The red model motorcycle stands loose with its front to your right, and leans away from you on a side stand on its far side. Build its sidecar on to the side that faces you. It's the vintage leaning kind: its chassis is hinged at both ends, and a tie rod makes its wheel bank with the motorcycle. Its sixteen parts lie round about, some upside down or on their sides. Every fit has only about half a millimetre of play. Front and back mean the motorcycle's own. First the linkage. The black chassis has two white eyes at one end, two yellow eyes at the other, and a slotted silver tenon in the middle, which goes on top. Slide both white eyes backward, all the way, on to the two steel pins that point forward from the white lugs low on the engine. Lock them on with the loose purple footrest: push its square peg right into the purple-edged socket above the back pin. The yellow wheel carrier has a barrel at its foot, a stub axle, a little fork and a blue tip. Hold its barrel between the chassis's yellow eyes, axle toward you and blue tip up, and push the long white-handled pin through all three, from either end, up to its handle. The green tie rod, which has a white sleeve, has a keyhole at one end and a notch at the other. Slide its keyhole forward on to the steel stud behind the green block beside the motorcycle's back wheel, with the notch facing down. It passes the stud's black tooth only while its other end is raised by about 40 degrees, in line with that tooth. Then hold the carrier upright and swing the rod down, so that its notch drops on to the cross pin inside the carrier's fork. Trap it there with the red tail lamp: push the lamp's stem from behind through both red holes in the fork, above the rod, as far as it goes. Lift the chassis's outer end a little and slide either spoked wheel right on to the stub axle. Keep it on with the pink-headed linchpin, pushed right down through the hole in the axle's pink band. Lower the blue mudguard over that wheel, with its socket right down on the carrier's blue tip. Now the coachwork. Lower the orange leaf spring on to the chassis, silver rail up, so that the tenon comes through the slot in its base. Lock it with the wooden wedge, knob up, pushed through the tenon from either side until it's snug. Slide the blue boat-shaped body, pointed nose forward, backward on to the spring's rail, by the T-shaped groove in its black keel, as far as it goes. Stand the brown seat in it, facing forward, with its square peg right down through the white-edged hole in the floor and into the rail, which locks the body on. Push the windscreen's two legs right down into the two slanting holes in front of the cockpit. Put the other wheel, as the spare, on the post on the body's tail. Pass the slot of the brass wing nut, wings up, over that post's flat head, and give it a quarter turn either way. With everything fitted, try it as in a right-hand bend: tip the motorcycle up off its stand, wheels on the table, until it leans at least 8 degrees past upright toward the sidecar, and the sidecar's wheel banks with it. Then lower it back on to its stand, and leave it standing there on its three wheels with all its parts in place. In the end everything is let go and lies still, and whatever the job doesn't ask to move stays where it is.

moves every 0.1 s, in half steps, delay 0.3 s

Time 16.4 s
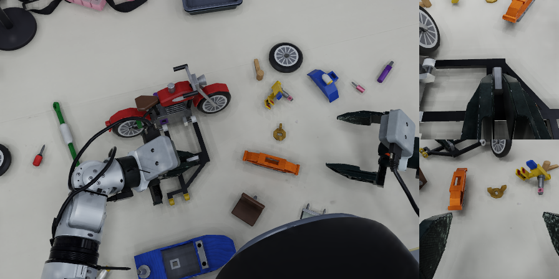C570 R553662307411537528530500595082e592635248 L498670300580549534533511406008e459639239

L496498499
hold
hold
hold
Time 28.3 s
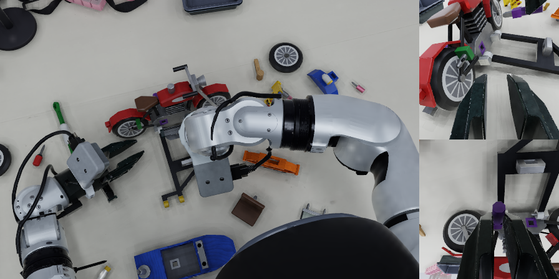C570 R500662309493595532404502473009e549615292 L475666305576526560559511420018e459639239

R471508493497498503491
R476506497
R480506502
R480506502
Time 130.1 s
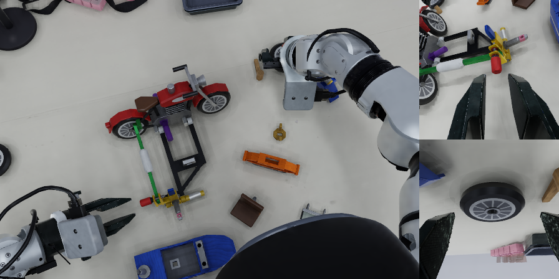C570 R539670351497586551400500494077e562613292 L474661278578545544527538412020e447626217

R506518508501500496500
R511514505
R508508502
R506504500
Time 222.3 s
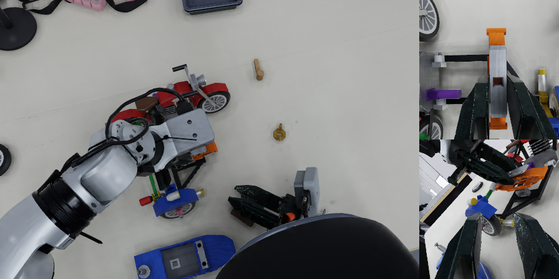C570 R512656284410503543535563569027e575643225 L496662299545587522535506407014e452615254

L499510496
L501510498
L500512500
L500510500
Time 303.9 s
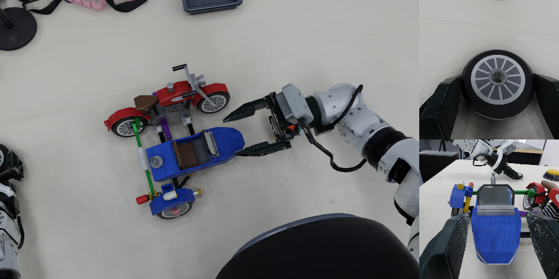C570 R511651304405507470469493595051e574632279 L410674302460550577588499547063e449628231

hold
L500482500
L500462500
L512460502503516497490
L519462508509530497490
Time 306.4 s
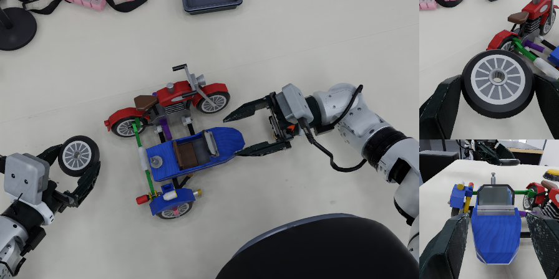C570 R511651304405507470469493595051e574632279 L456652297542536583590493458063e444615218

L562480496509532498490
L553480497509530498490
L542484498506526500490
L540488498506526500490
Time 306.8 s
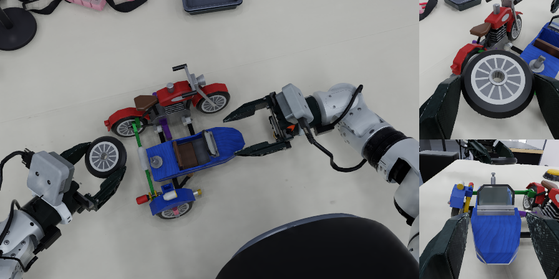C570 R511651304405507470469493595051e574632279 L468650295557533576581493442063e444616218

L537492496504524499490
L528496498504520499490
L521498498504518499490
L521498500504518499490
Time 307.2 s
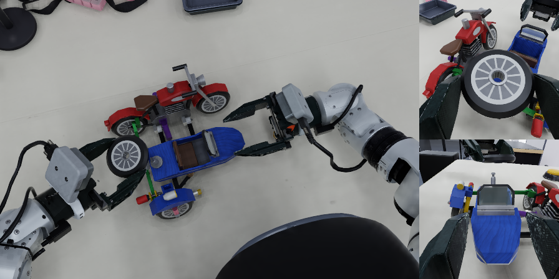C570 R511651304405507470469493595051e574632279 L476648295569530566570496429063e444619221

L519496499506520500490
L515496500504514499490
L511500499504512499490
L513502500505514497490
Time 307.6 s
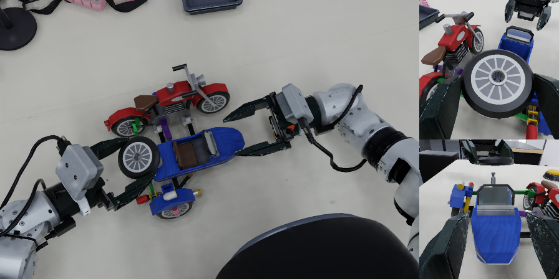C570 R511651304405507470469493595051e574632279 L480648294576529559562496422063e445621223

L512498502505512497490
L506496502504506499490
L502494501
L503492503
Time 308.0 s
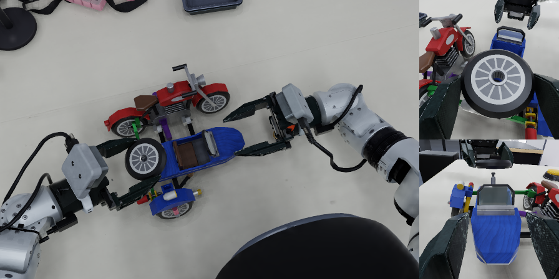C570 R511651304405507470469493595051e574632279 L482649294580527553556497417063e445623225

L503492503
L503492503
L502494501
L502494501
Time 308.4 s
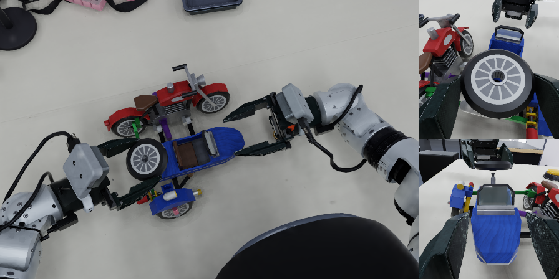C570 R511651304405507470469493595051e574632279 L482649294581527552554498416063e446623226

L502496501
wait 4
L502502501
L502504501500502500490
L502506501
L499508502
L498510499
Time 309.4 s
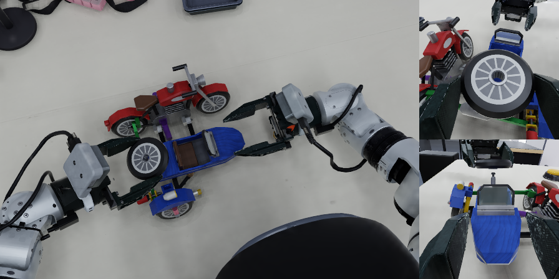C570 R511651304405507470469493595051e574632279 L482649294581526552554498416063e446623226

L498510499
L498510499
L498510499
L501508498
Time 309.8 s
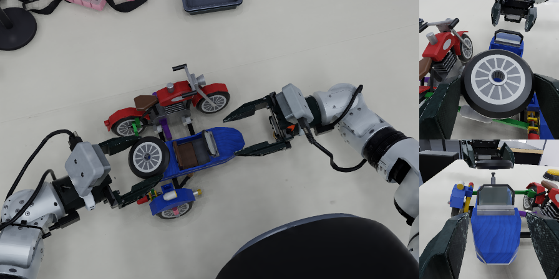C570 R511651304405507470469493595051e574632279 L483649295582526551553498415063e446624227

L501508498
L500510500
L502512499
L500514500
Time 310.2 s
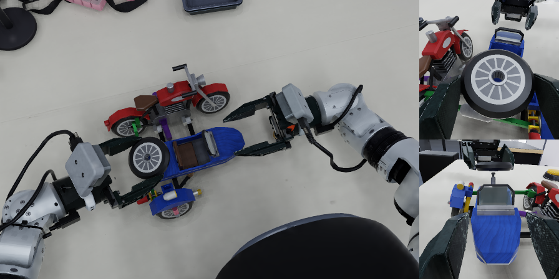C570 R511651304405507470469493595051e574632279 L483650295582526551553498415063e446624227

L500512500
L498512499
L499512498
L501512498
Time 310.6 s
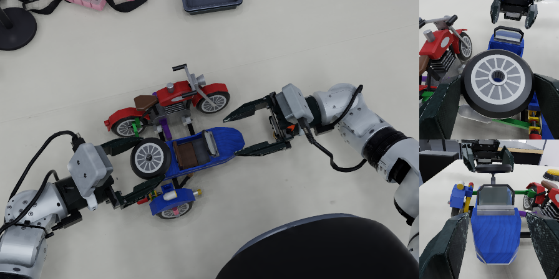C570 R511651304405507470469493595051e574632279 L483650295582525551553498415063e446625227

L501512498
L500512500
L500512500
L501510498
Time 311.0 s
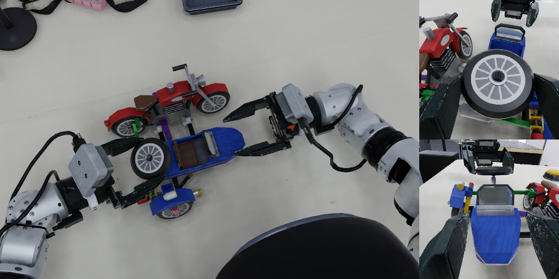C570 R511651304405507470469493595051e574632279 L483651295582526551553498415063e447626227

L499508498
L499506498
L499506498
L499506498
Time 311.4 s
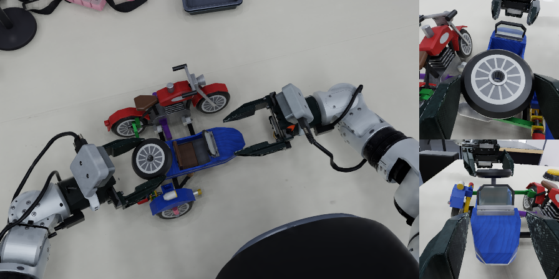C570 R511651304405507470469493595051e574632279 L483652295582526551553498415063e447626228

L499506498
L498504499
hold
hold
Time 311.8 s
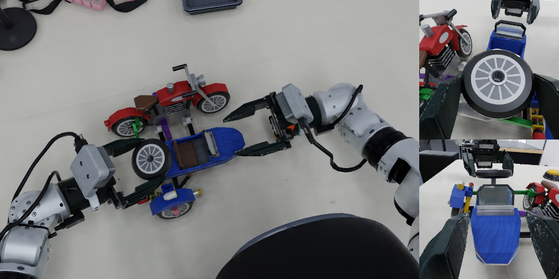C570 R511651304405507470469493595051e574632279 L483652295582526551553498415063e447626228

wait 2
L502508501
L504512501500502500490
L501512502
L501510502
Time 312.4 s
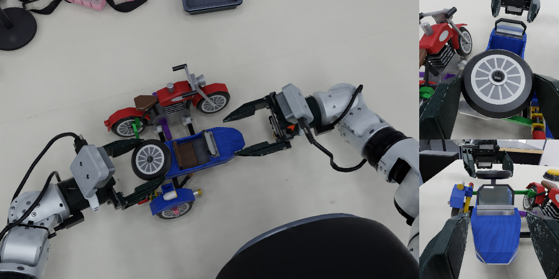C570 R511651304405507470469493595051e574632279 L483653295582526551553498415063e447626228

L501512502
L501508502
L499504502
hold
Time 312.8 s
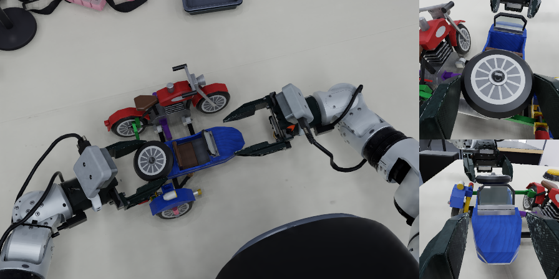C570 R511651304405507470469493595051e574632279 L484655295582526550553498415063e448628228

hold
hold
L500502500499502502514
L500502500499502502511
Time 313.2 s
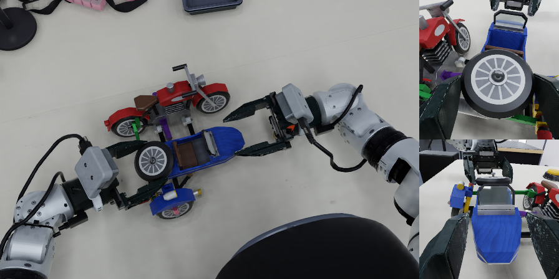C570 R511651304405507470469493595051e574632279 L484655295582526550552498415063e448628229

L502500501500500500507
hold
hold
hold
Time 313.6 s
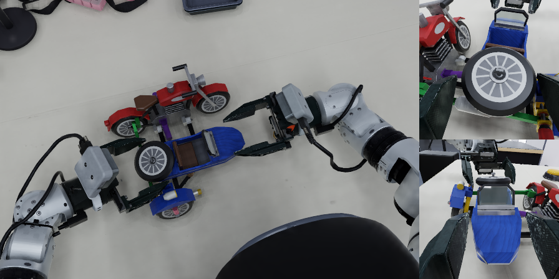C570 R511651304405507470469493595051e574632279 L484656295582527550552499415074e448628229

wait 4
R515500505500510487495 L474492484
R531502509499520477495 L450484470
R523502499498512480500 L457482477
R529514500497510482500 L480486492
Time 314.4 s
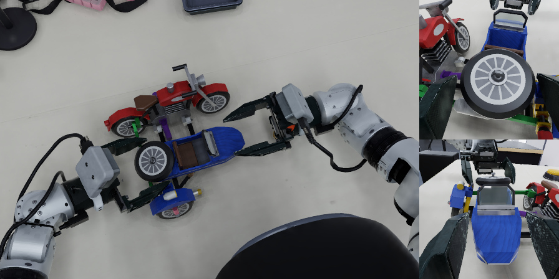C570 R511651304405508471470493595050e575631279 L484656295582527550552498415074e448628229

R549526511499516481500 L494494500
R560530516500518479500 L494498500
R560530516499516481500 L494498500
R563532521499516481500 L496498501
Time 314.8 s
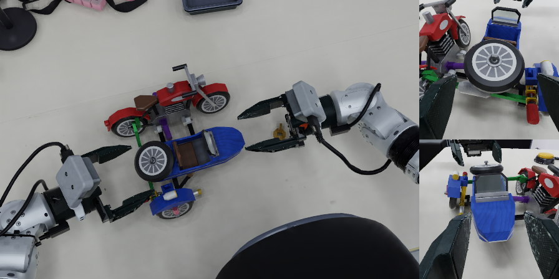C570 R517652306404520480479497598047e582627277 L478654291583527550552498415074e447626226

R568536523500518479500 L496498501
R543522515502512486500
R536522513502510488500
R533524514502510488500
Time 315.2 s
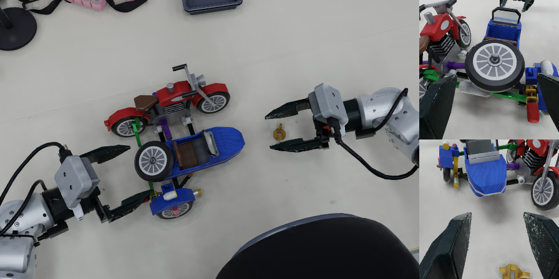C570 R528658309406532490489500599047e587624274 L478654292583526550552499415074e447626226

R539526516500512485500
R534524512502512486500
R529520509502510488500
R522516504500508492500
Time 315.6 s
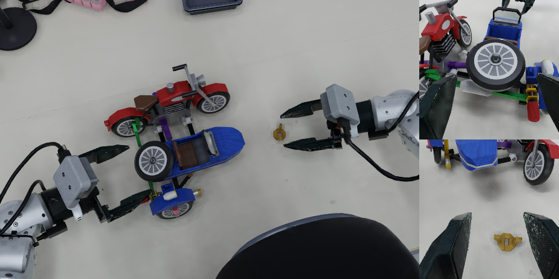C570 R534662311408538495495500600047e588624273 L478654292582526550552499415074e447626226

R513516504498506491500
R511520505499508489500
R511522505498510487500
R509520505500510487500
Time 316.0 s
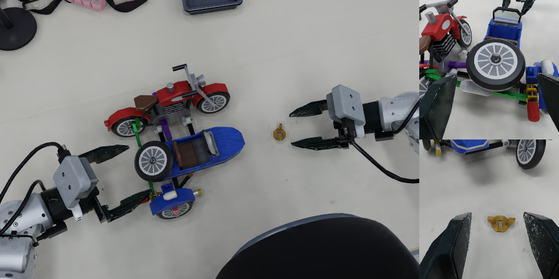C570 R537665312410543500500499600047e589623273 L478654292582527550552499415074e447626226

R508522502500508487500
R508518500498506491500
R506512500497504495500
R506506500
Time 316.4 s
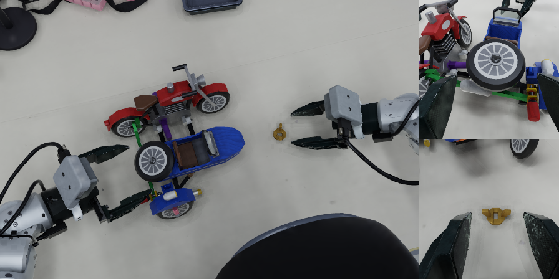C570 R538667313412548504505499600047e590622272 L478654292582527550552499415074e447626226

R507506498
R507504498
R506504500
R504502501
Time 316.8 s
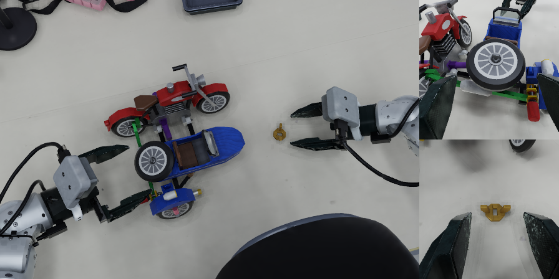C570 R538668314414550505506500600047e590622272 L478654292582527550552499415074e447626226

R502502501
R502502501
R492508500
R483512501
R479514500
R485510502
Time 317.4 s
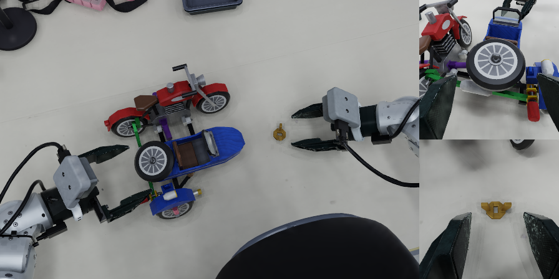C570 R539669314414550506507500600047e590623272 L478654292582527550552499415074e447626226

R487508500
R485508502
R483508501
R483508501
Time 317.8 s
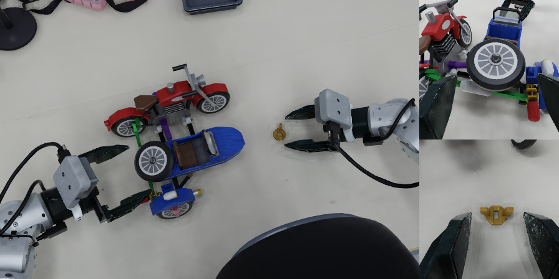C570 R536671314414550506507500600047e588624273 L478654292582527550552499415074e447626226

R485510500
R489506501
R494502500
R496500501
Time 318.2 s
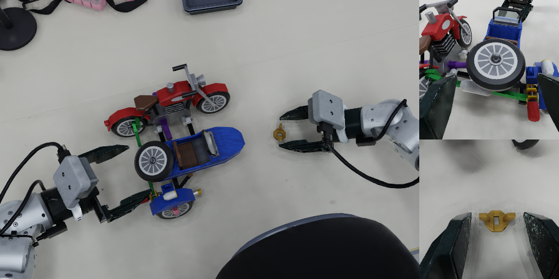C570 R534672314414550506507501600047e587625273 L478654292582527550552499415074e447626226

R496500499
R494500498
R494500498
R496498499
hold
R498500499500498500473
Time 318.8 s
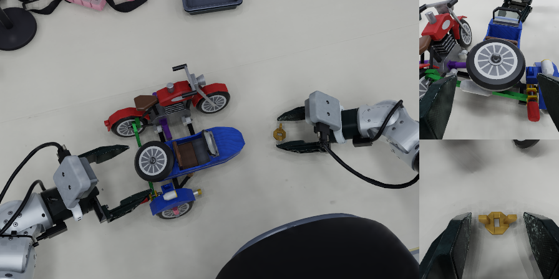C570 R533673314414551506508500600047e587626274 L478654292582527550552499415074e447626226

R500500500500500500473
R500500500500500500485
R502500501500500500488
R502502499500500500488
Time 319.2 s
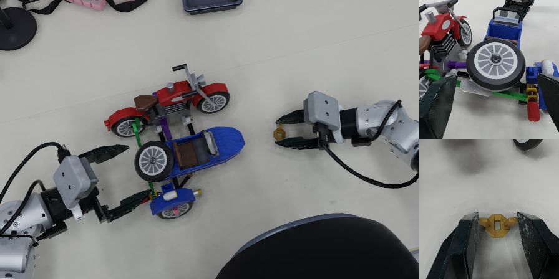C570 R532673314414551506507500600033e587626274 L478654292582527550552499415074e447626226

R502502501500500500489
hold
hold
hold
hold
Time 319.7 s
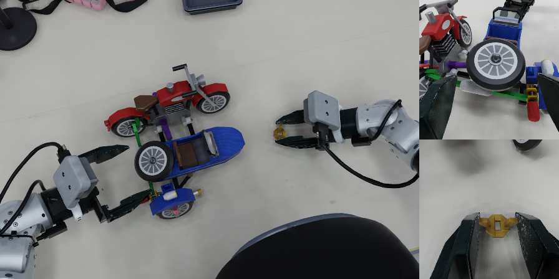C570 R532673314414550506507500600032e587626274 L478654292582527550552499415074e447626226

R500480500
R500460500
R491456489499486502490
R481464480501472504490
R469472457501460504490
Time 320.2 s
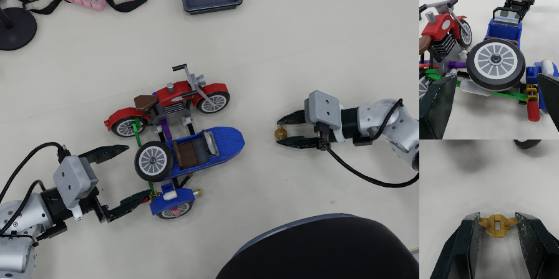C570 R533672314415552505506500600032e587625274 L478654292582527550552499415074e447626226

R466482438502458501490
R461488421500460500490
R460488419502462501490
R462490430502468501490
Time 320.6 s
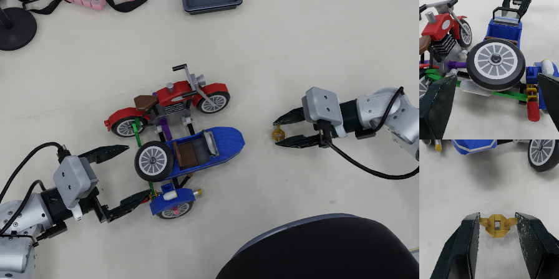C570 R530666309414551492491501600031e588622275 L478654292582527550552499415074e447626226

R464492431502472501490
R461494428502472501490
R462496426500472500490
R462500426500470500490
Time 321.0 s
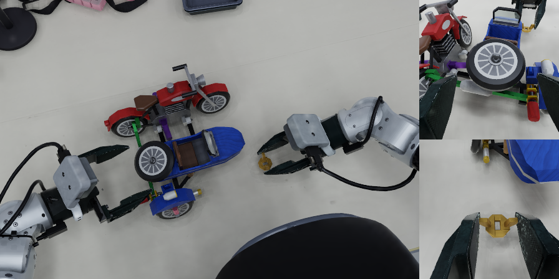C570 R524665296418551473470501595031e588621275 L478654292582527550552499415074e447626226

R460502423499470502490
R463502428501472502490
R470504439502472501490
R476506449502474501490
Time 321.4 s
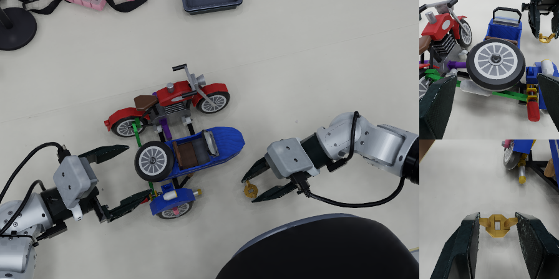C570 R518665284424551460454501589031e587622276 L478654292582527550552499415074e447626226

R482506457500478500490
R484506462500482500490
R488502471500484500490
R490504476499486502490
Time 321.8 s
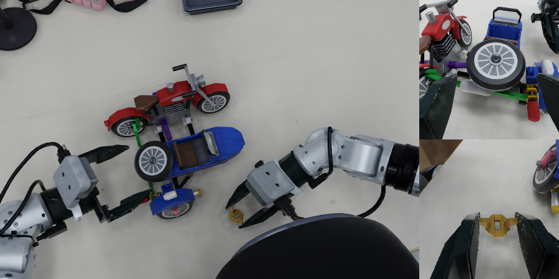C570 R513666274430551450441500581031e584625278 L478654292582527550552499415074e447626226

R493506481499486502490e486516498
R494510484499486502490
R493508488501486502490
R493506489501488502490
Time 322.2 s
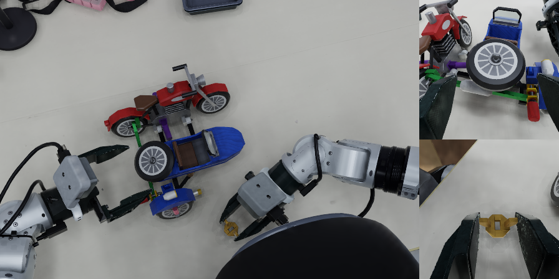C570 R511667269435551443435501576031e581627278 L478654292582527550552499415074e447626226

R493504489501490502490
R497500491501492502490
R498498493
R497496495
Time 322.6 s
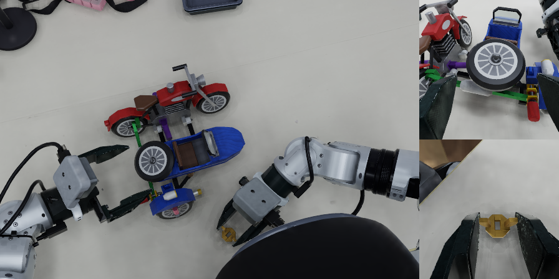C570 R510669268439551439430501571031e579629278 L478654292582527550552499415074e447626226

R497496495
R497494495
R497496495
R497496497
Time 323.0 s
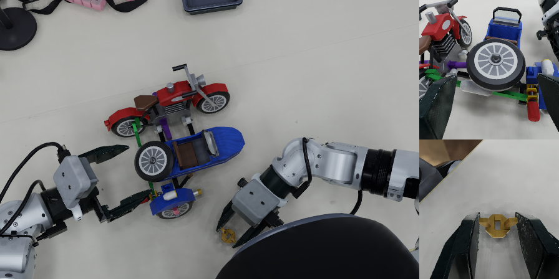C570 R510670267440552439429501570031e578629278 L478654292582527550552499415074e447626226

hold
hold
hold
hold
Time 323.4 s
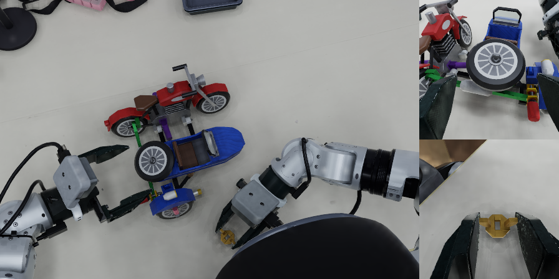C570 R510669267440551438428500569031e578630279 L478654292582527550552499415074e447626226

R500506500
R500512500
R500514500
R504516501
R502518501499502498490
R502516501
R502510501
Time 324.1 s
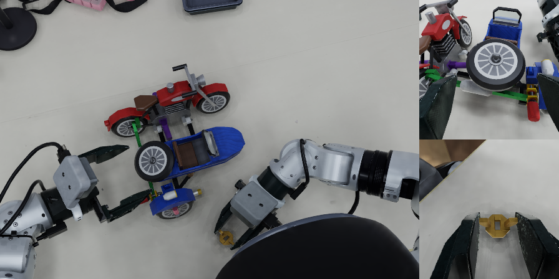C570 R509671266440551438428500569031e577630278 L478654292582527550552499415074e447626226

R504506501
R502504501
R502504501
R502504501
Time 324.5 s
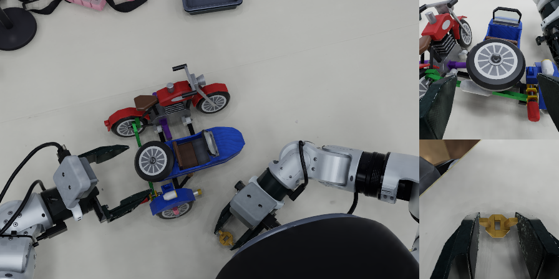C570 R509672266440551438428500569031e577631278 L478654292582527550552499415074e447626226

R502504501
R502502501501500498514
R500502500500500500511
R500500500500500500507
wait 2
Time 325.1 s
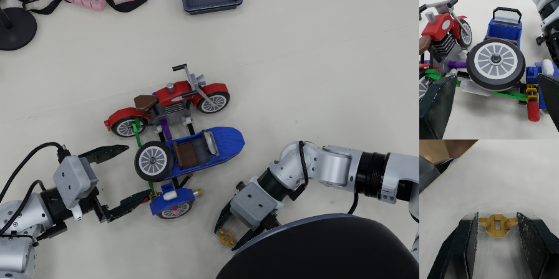C570 R509673267440551438428501569038e577631278 L478654292582527550552499415074e447626226

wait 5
R520486518 L484490499505510506473
R537470538 L467480498510520509473
R528470533 L469484499510514509484
R507464527499516504500 L472488496512518510500
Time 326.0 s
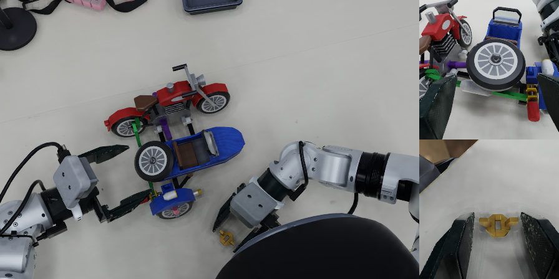C570 R510673267441551438428501569042e577631278 L477654291583527549551499414068e447626226

R494458525499530504500 L471486493515528513500
R492442539499538502500 L468480495518530516500
R491434550499536502500 L474486488516528515500
R493442546499528504500 L484490485512524514500
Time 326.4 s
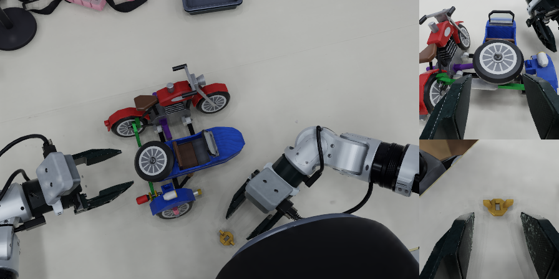C570 R515668272439552440431501572042e581627278 L473650291587528541540508409047e447625230

R493442550499526504500 L496488484513524512500
R492440556499526504500 L506488479514524510500
R494440561501526502500 L513492477510522509500
R496444563499528502500 L518490476514526510500
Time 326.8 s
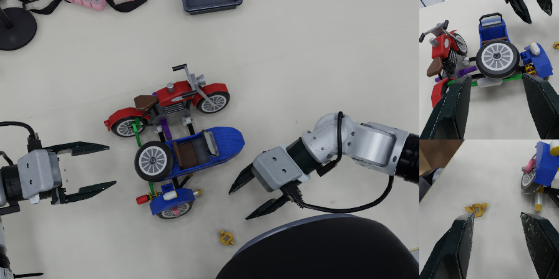C570 R514659279428552453446501584042e586620278 L469646290590532529523521405047e447623237

R496444568499530502500 L522486475517532513500
R497458553499524502500 L518492480512524510500
R499478546499524502500 L520494477510526509500
R500494542500526500500 L525492474513528512500
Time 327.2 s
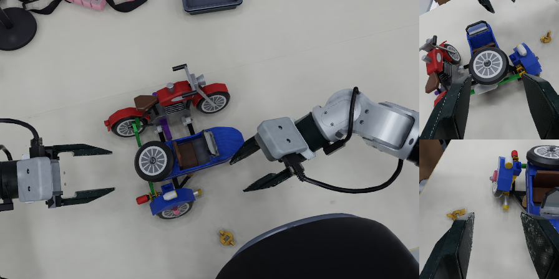C570 R514650289422552464458500591042e587616279 L470643287591537519507532405047e445616239

R500496534500520500500 L527486473520536516500
R500498521500512500500 L530490471520536516500
R500496513501506502500 L531490474520538518500
R499494510 L533490472520538518500
